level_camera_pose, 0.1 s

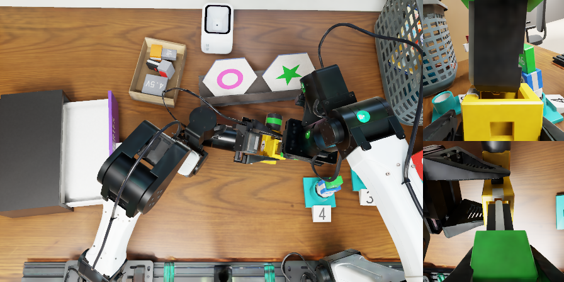R 175 686 222, -20 97 15, 97 22 -14, 33. L 160 767 252, 98 0 -20, -19 26 -95, 51. Camera 900, 2 94 33, 100 -2 0
R544671306480597515597522486033 L540692313598500480481526405051

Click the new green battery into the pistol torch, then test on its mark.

R544674306481598511597520485000 L540692313598500480481526405011
